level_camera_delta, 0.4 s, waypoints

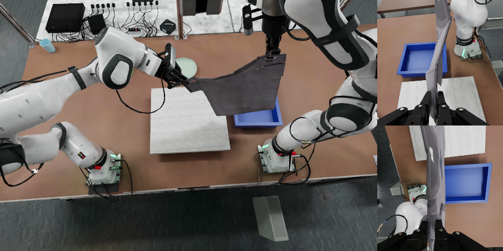R 278 526 472, 23 97 -5, 4 4 100, 12. L -15 683 480, 71 71 3, -1 6 -100, 13. Camera 1193, 0 93 38, 100 0 0

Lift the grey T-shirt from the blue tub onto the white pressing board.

R439539385503496528488 L396469370497495529488
